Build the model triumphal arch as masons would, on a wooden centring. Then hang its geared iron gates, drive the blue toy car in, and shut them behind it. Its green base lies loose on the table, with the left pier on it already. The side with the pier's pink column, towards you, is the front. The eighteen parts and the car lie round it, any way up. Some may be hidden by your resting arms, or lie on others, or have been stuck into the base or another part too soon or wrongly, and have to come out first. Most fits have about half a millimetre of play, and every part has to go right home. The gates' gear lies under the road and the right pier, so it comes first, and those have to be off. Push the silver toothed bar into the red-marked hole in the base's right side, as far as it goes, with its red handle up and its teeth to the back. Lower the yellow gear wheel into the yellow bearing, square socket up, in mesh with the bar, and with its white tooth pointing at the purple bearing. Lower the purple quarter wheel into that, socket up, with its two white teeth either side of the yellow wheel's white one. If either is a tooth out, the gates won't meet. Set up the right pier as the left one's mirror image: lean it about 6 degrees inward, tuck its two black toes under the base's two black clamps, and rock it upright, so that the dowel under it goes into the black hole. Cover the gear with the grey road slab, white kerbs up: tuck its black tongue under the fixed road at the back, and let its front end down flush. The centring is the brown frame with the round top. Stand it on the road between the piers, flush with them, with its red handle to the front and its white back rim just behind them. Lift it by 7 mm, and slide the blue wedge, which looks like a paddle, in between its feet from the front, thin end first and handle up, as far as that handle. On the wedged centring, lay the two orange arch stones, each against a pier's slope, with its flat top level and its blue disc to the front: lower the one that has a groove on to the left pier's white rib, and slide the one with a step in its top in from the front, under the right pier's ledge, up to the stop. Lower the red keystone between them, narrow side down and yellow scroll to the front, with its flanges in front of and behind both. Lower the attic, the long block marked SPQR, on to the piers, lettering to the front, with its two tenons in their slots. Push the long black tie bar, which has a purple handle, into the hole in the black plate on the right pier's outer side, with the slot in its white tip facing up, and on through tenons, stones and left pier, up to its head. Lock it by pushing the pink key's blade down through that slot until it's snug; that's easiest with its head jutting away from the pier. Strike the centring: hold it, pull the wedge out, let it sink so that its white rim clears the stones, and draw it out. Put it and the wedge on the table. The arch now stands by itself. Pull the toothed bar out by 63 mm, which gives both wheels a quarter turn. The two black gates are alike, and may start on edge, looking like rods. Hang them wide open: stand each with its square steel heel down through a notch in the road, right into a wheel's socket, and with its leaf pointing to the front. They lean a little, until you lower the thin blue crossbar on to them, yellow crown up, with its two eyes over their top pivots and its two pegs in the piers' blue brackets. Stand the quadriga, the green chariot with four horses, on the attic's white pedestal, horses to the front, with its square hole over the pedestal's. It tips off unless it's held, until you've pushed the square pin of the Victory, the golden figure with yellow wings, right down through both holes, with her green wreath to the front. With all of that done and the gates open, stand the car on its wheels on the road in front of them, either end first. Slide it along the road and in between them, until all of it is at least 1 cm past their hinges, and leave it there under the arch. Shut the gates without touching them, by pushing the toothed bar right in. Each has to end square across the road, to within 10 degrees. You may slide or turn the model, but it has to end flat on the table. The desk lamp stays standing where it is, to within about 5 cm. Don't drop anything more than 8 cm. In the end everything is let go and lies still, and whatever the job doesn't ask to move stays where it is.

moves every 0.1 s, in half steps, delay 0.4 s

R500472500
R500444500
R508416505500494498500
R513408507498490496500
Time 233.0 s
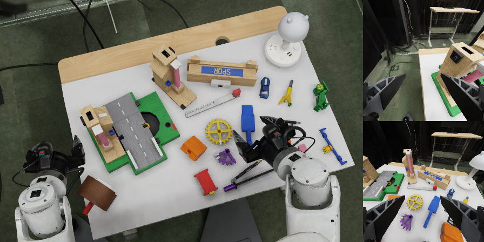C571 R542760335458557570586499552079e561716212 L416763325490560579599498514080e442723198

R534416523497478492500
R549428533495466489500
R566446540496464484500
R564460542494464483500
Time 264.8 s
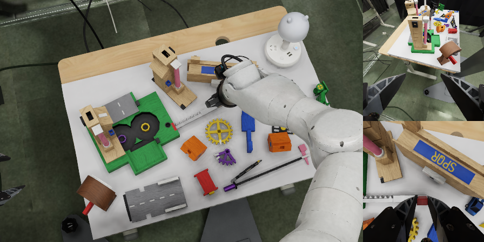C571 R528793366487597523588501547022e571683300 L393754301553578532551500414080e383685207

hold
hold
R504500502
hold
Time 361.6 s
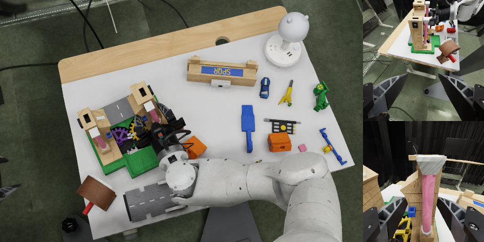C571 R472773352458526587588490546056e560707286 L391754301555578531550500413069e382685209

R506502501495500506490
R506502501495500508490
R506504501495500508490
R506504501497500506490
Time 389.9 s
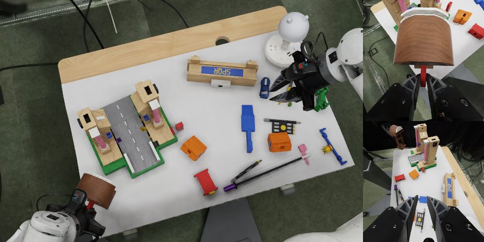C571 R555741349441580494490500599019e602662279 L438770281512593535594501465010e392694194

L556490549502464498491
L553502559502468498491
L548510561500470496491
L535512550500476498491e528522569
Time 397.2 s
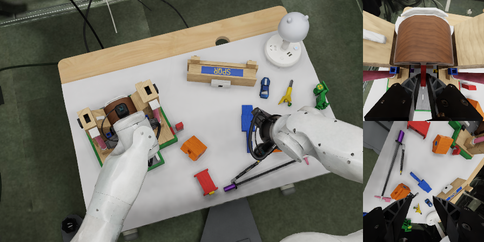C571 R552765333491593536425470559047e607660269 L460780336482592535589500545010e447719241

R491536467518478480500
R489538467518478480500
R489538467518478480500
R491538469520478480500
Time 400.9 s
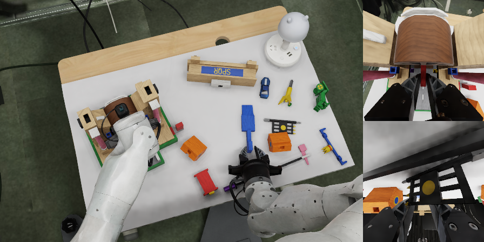C571 R549795330501561580400501501026e592691275 L460780336482592535589500545010e447719241

R500500500500500500488
R500500500500500500489
R500500500500500500489
R500500500500500500489
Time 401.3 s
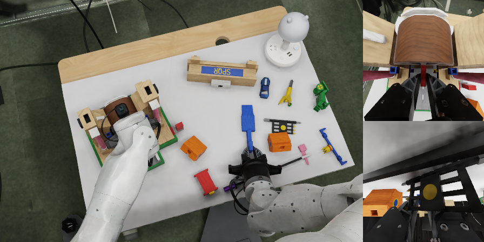C571 R549796331501561579400501501012e592692275 L460780336482592535589500545010e447719241

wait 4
L500496500
L500492500
L500488500
L498486502
L496488504
L496492504
L496494504
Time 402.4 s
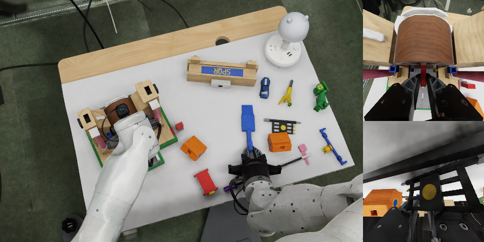C571 R548796331501561579400501501012e591692275 L461779335483592534589500545010e447719241

L496494504
L496494504
L496496504
L496498504
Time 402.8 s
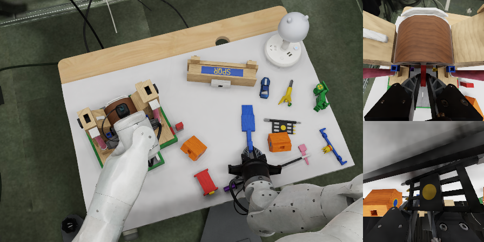C571 R548796331501561579400501501012e591692275 L461778335483592534589500545010e447720240

L498498502
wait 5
L498500502496500498491
L498500502492500497491
L498500502492500497491
L500500500492500497491
hold
hold
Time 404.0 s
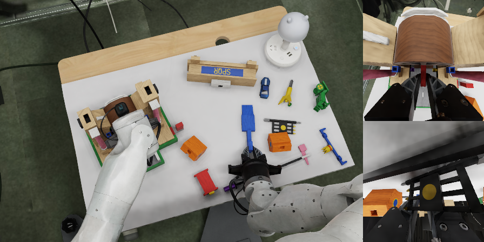C571 R548796331501561579400501501012e591692275 L461778336483593533589500545010e448719241

hold
hold
hold
hold
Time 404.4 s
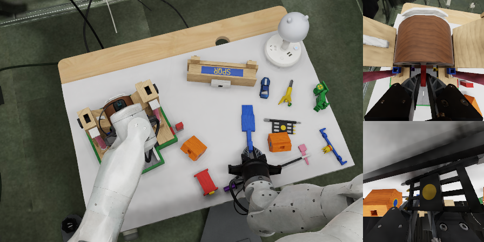C571 R548796331501561579400501501012e592692275 L460778336484594529589501545010e449718243

R500480500
R500458500
R498444498
R495442493500498500490
R471444467496492500490
R453442447494488499490
R447452445492488499490
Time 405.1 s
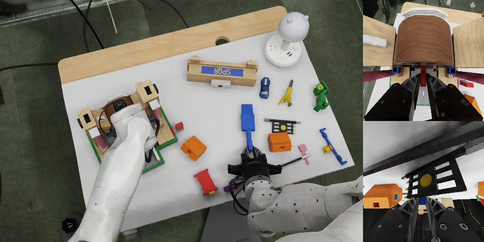C571 R548791330501561579400501500012e594689275 L460778336484594529589501545010e449718243

R452460455494490499490
R452462459496490500490
R468476475496494500490
R466480477496492500490e503504492
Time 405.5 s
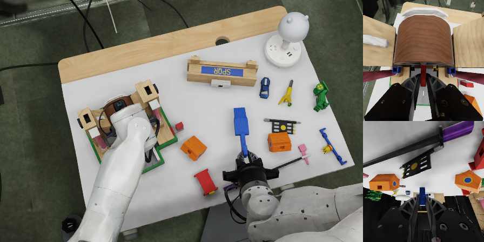C571 R541780322497564577400502494012e597684274 L460778336484594529589501545010e449718243

R454476472494490499490e501508494
R444476459492488501490
R460484474496494502490
R454488482496492500490
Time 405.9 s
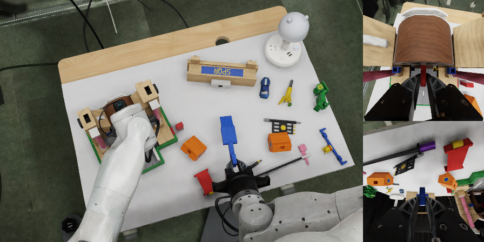C571 R532774315492566574401502488012e598683274 L460778336484594529589501545010e449718243

R440488480494488499490
R424482477494488501490
R449486487496492502490
R444494493496492502490
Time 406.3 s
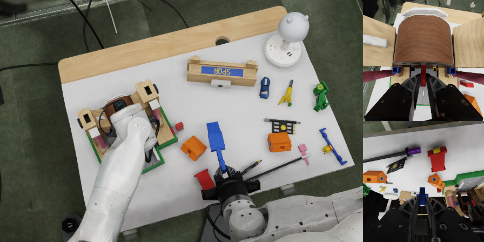C571 R524771310489569571402503482012e597685274 L460778336484594529589501545010e449718243

R434500498494490499490e471534505
R418500498494488501490e463542507
R448502493494492501490
R448506497496492502490
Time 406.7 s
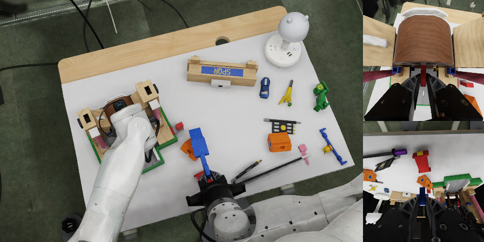C571 R513769306485572567403503475012e593689277 L460778336484594529589501545010e449718243

R437510506496490500490
R421510511494490501490
R445504509496494502490
R447506511498492502490
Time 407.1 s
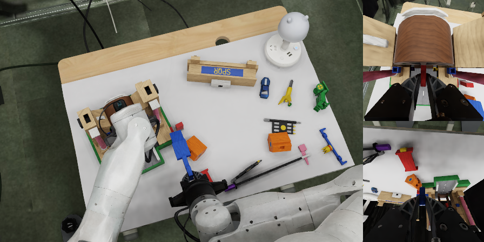C571 R502769305481575563405502468012e587695278 L460778336484594529589501545010e449718243

R439514512496490500490
R430512517496490502490e455526506
R449506511498494502490e470520501
R464512503498496502490
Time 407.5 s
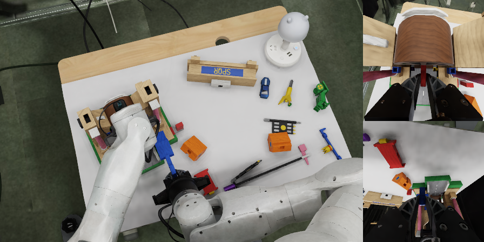C571 R490772307478577559407502463012e579699281 L460778336484594529589501545010e449718243

R466514503498496502490
R467512507498496502490
R471508507
R480504504500498500490
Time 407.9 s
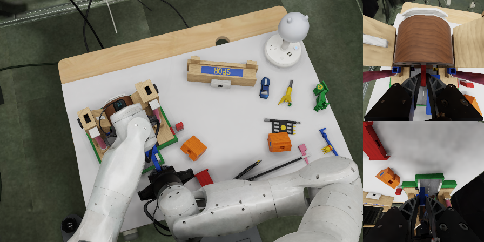C571 R480774309475579556409501458012e572703283 L460778336484594529589501545010e449718243

R488506501
R494510499502498502490
R496512500
R498514498502500502490
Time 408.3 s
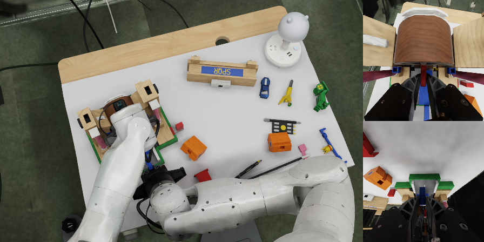C571 R475777310474579555410501456012e568705284 L460778336484594529589501545010e449718243

R496512500504500502490
R496514496
R496510498502498502490
R496504498
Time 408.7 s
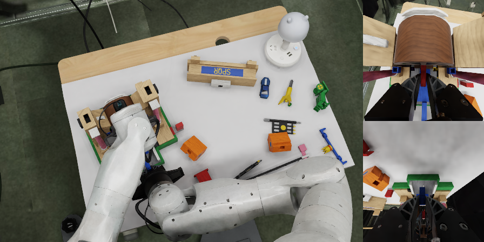C571 R474779311472578556411500455012e567706283 L460778336484594529589501545010e449718243

hold
hold
hold
L500500502504500500491
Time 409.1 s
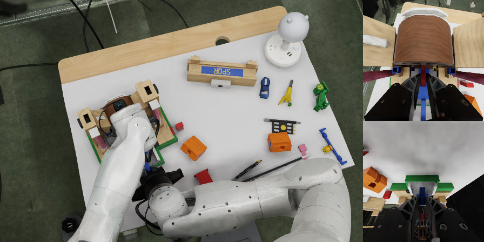C571 R473780310471577557411500455012e566706283 L460778336484594529589501545010e449718243

L500500502506500503491
L498500498508500505491
L500500498508500503491
hold
hold
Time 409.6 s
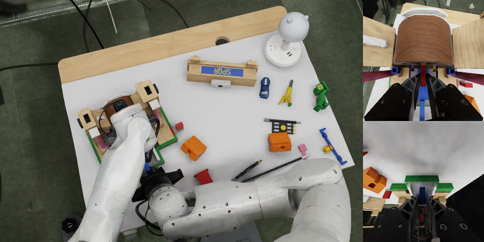C571 R473781310471577557411500454012e566706283 L461778336484594530589500545010e448719243

hold
hold
R499504508502500500490
R497508514504500502490
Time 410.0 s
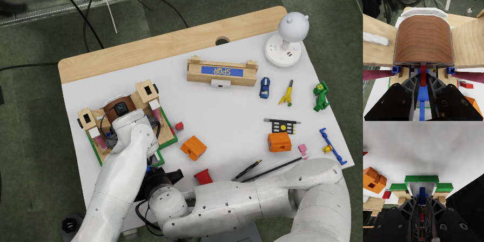C571 R473781310471577557411500454012e566706283 L461778336483593534589500545010e448719241

R493510513506500503490
R491512511506500503490
R489514507508500503490
R491516507510500505490
R491518505510498505490
